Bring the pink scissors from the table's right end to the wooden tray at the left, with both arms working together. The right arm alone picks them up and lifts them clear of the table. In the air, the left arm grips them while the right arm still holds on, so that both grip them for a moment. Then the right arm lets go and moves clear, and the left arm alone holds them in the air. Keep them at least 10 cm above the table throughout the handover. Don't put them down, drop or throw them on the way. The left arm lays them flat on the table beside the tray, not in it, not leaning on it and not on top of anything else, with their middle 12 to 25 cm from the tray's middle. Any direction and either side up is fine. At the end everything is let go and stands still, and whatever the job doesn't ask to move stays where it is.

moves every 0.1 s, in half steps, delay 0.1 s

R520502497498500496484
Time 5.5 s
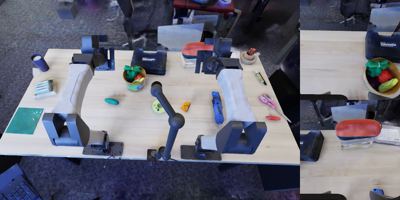C558 R570654390505566575600500494074 L448655397503565576600500496074

R538502494496500492484
R573506488489498485495
R603510482483496479506
R633524474474492474500
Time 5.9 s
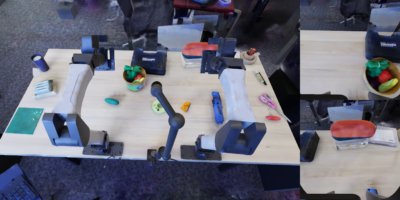C558 R578652390509566575600495492058 L448655397503565576600500496074

R644540467464488472500
R650554463458484472500
R648558463454480473500
R644560463454476475500
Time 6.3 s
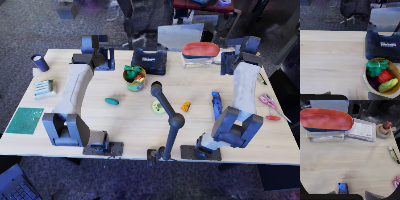C558 R607656385522574564597478492057 L448655397503565576600500496074

R644562465455474477500
R644568463453472481500
R644572465451472483500
R642580465449470487500
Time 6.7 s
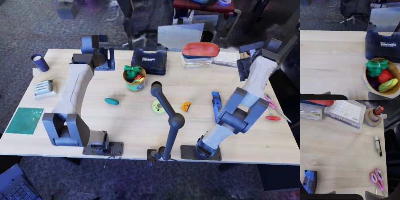C558 R632664381527583550594467505057 L448655397503565576600500496074

R640584463449470489500
R638590462447468493500
R638596458446468495500
R626596458448468499500
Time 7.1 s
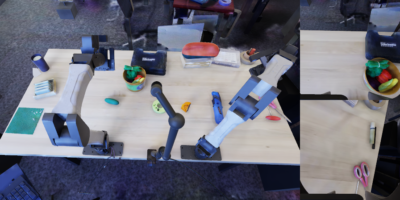C558 R656675378526590535591465523057 L448655397503565576600500496074

R612596457448468505500
R586590457452470509500
R570582460457472513500
R544572459463476514500
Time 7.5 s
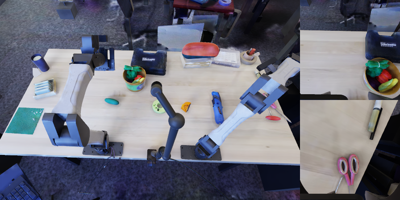C558 R675687376523595521586470541057 L448655397503565576600500496074

R532562462469480516500
R514554463473486516500
R506548468477490515500
R496542470481494513500
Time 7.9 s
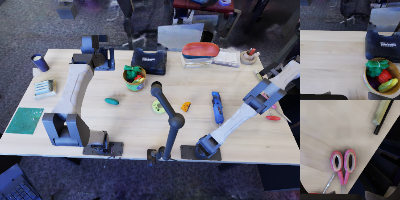C558 R681692375520597515583475549057 L448655397503565576600500496074

R490536473485496513500
R488534473487498511500
R493532476487498511500
R495532476489500509500
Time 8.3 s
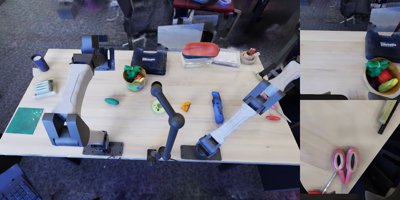C558 R680692374518597513583478552057 L448655397503565576600500496074

R495532478489500509500
R495534478489500509500
R495534478489500509500
R495534478489500509500
R495534478491500509500
R495534480491500509500
R495532480491500509500
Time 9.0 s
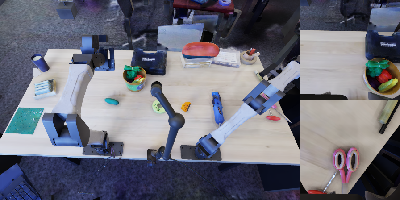C558 R680692373518598512583478552057 L448655397503565576600500496074

R495530482490500507500
R495530484492500506500
R495530484492500506500
R497526486492502506500
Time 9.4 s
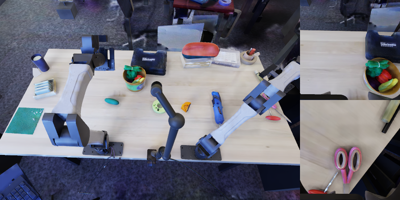C558 R680693373517598511583480552057 L448655397503565576600500496074

R501518490494502504500
R501516490
R497520488494500504500
R495522486494500504500
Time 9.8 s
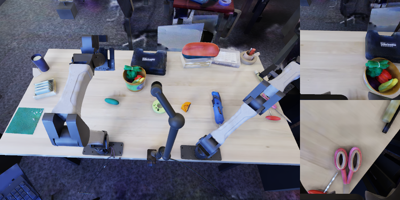C558 R680693373517598511583480552057 L448655397503565576600500496074

R495522486494502504500
R499512488
R504500494
R504500494
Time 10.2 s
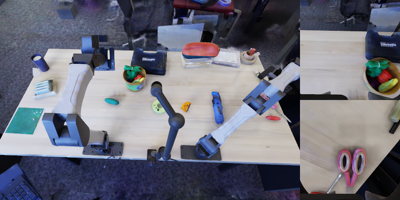C558 R679696372515599509583483553057 L448655397503565576600500496074

R504500494
R508504494
R510510495
R512516495500504500500
R514520497
R514526497500506500500
R514534497498506502500
R510534495498506502500
R508536496498508504500
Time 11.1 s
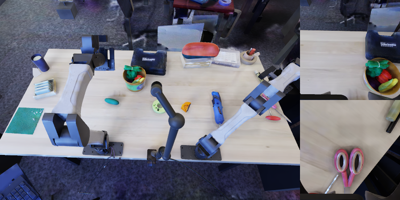C558 R681697373516598510583481552057 L448655397503565576600500496074

R504536492496508504500
R506540492496508506500
R506542492496508506500
R506540492496510506500
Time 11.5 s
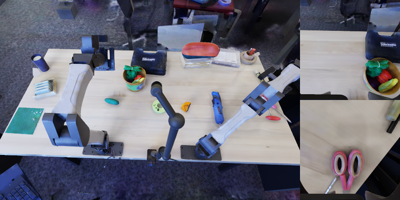C558 R682699373516598510584482551057 L448655397503565576600500496074

R499538488496510506500
R497532488496508506500
R497532488496506506500
R499532488496506506500
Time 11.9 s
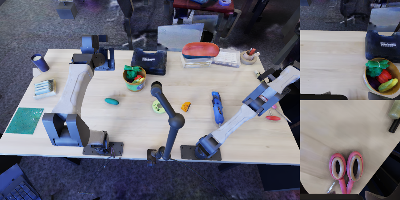C558 R682702373515598509585483550057 L448655397503565576600500496074

R499538488496506506500
R499544490496506506500
R497548490496506506500
R497550490496504506500
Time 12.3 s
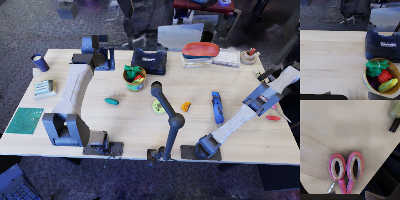C558 R683704373515599509586483549057 L448655397503565576600500496074

R497548490496504506500
R502536492
R504532496
R502534494
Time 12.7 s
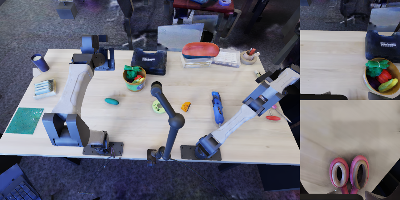C558 R682708373513599507586485549057 L448655397503565576600500496074

R500500500500500500500
hold
hold
R498504498
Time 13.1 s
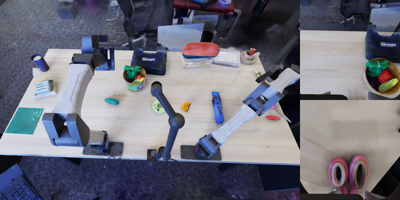C558 R682708373514599508586484549057 L448655397503565576600500496074

R498510498498500502492
R498512496498500502492
R498514498498500502488
R496518496498500502494
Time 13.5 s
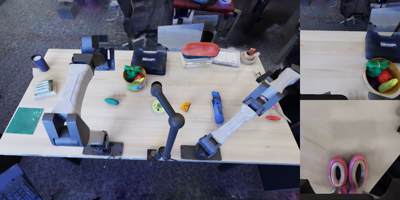C558 R682707373514599508586484549045 L448655397503565576600500496074

R496520498498500502488
R498520496498500502495
R500510498500500500466
R500510500500500500469
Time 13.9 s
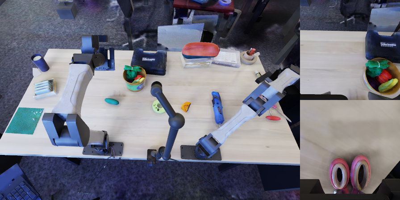C558 R682709373513599507586485549031 L448655397503565576600500496074

R498510498500500500471
R498510498500500500472
R498510498500500502472
R498508498
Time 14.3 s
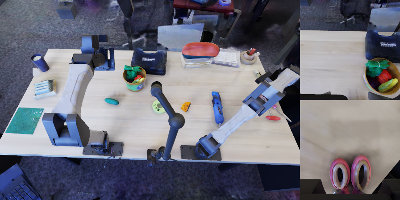C558 R682709373514599508586484549029 L448655397503565576600500496074

R498508498
R498508498
R498508498
R498508500
R498508498
R498508500
R498508500
R498508498
R498508498
R498510498
R498510498
R498510498
R498510498
R498510498
R498510498
R498510498
R498510498
R498510498
R498510498
R498510498
R498510498
R498510498
R498508498
R498508498
R496492498 L500500500500500500478
R494476496 L500500500500500500478
R482440499502500500490 L500500500500500500489
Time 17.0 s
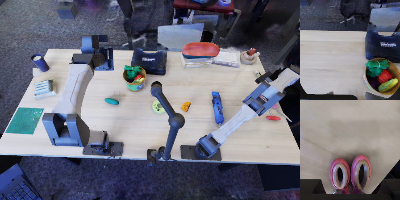C558 R682708373514599507586485549029 L448655397503565576600500496042

R470410500504502500490 L500500500500500500509
R440376506510502501490
R421330513520502497490
R395308524530502492490
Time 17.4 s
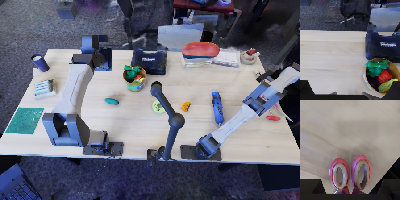C558 R679702371511599507587487548029 L448655397503565576600500496050

R374308536536500492490
R362338542542500495490
R363370546544500499490
R358398545546500505490
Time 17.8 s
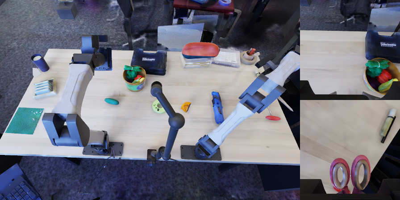C558 R660674374514597521585478547029 L448655397503565576600500496050

R356406543549500507490
R350408543553498511490
R344404545555498513490
R340408544557494517490
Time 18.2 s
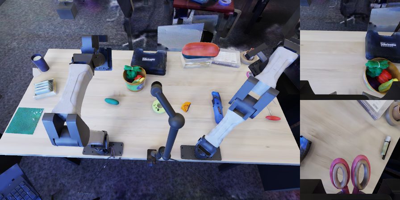C558 R637662378509591540586473544029 L448655397503565576600500496050

R334414542557492521490
R330426536556488527490
R328432534554484531490
R326436531552480537490
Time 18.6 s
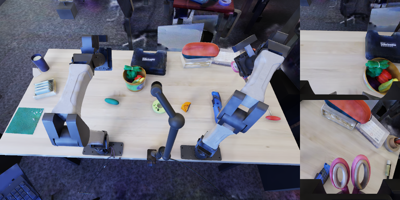C558 R611650383498579561586470542029 L448655397503565576600500496050

R325438529550476539490
R323440523549472543490
R319442519547468547490
R318446513543462549490 L506496500504504496500
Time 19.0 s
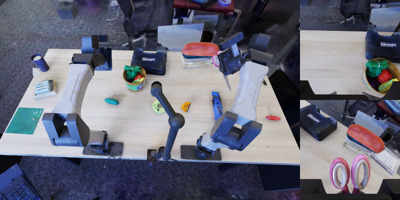C558 R580643385473560575584477548029 L448655397503565576600500496050

R318446509541456552490 L514492499506510492500
R324448505535452552490 L526484498511520485500
R328450500531448552490 L536480498517528479500
R335452494527444550490 L550480495521538475500
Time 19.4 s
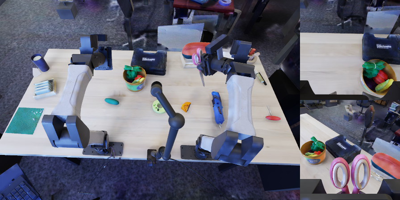C558 R553640386444540572575489565029 L450652397511561579599494491050

R341454486525442547490 L562482492524548472500
R348454477521440545490 L572482490526554470500
R354454473519436541490 L577480487528558470500
R372458472516438537490 L581476485528560472500
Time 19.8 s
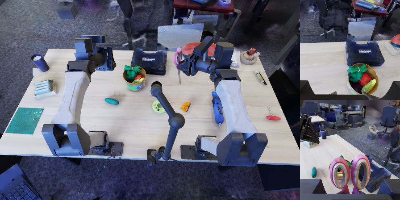C558 R532638384421523557558498581029 L457649395532550581595484472050

R386468473512440531490 L583474483530562474500
R408478470508446526490 L581474479531562476500
R422478469507450520490 L581478473533562478500
R442480469507460516490 L580480469533562480500
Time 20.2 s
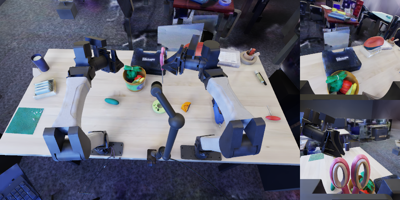C558 R515636382406509533533503594029 L469645393559533574581478445050

R454482471507466512490 L580480465533562480500
R468484474507474510490 L582480461535564482500
R477486477504480508490 L586480457535564484500
R485488481504486504490 L583486455531562486500
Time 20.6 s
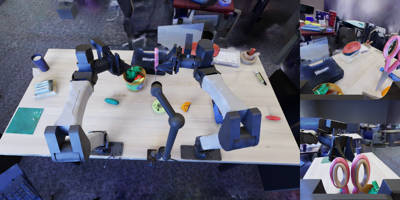C558 R508634380402503518518504598029 L481642388582514555557484419050

R489492485504490504490 L576490457527558488500
R491494487502492502490 L564500464522550493500
R493494488502494502490 L554506467518542495500
R493496488 L542508471514534495500
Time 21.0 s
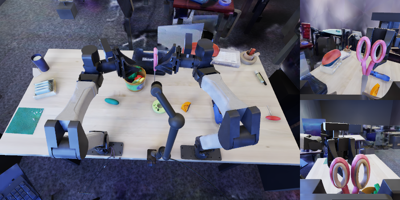C558 R508634379401502516516503599029 L491639383593504536536493407050

R493496488 L535512476510528497500
R493496488 L523514483506520498500
R493496488 L519518487502516498500
R493496488 L511520489498510500500
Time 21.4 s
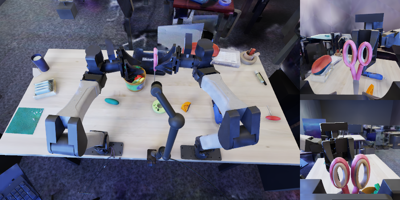C558 R508634379401502516516503599029 L496638380597500524524500403050

R493496488 L508522494496508500500
R495496490 L506522496494506500500
R498498492 L504522496492504500500
R500498494 L504524498492504500500
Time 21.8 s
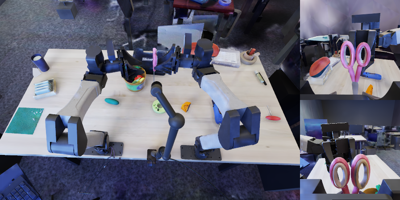C558 R507633378401501514514503599029 L496637379598499521521502402050

R500500496 L504524496492504500500
R500500496 L504524498492504500500
R500500496 L504524498492502500500
R500500496 L504524498490502501500
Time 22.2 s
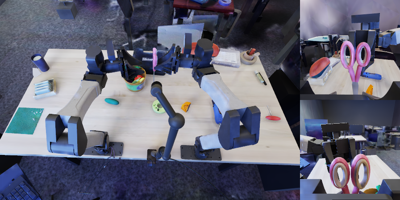C558 R507633378401501514514503599029 L497637379598499521521503402050

R500500496 L504526498490502501500
R500500496 L504526498490502501500
R500500496 L504526498490502501500
L504524498490502501500
L504524498490502501500
L504522498492502500500
L502518498494502500500
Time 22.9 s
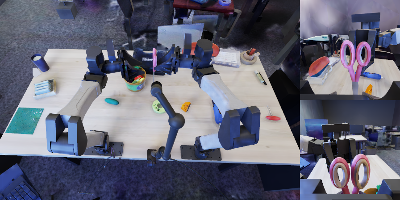C558 R507634378401501514514503599028 L497638379598499521521501402050

L502518498494502500500
L502516498494502500500
L502514498
L502514498
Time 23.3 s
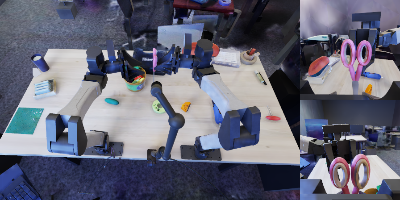C558 R507633378401501514514503599028 L497638379598499521521501402050

L502514500
L502514500
L502514498
L502514498
L502514498
L516514495494506500496
L528516492494510500500
L544516491496512500500
L546512495498512500500
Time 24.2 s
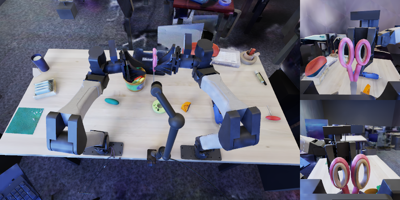C558 R507633378401501514514503599028 L500640378599500517517500401044

L540506500500510500500
L524500507
L519492511
L519486511504500498500
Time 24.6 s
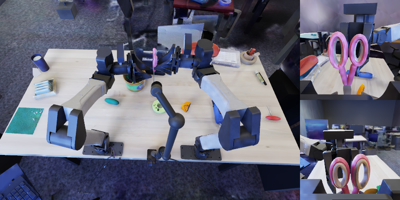C558 R507633378401501514514503599028 L505643376599501510510497401046

L523484511
L521484513504502498500
L519486511
L519484511
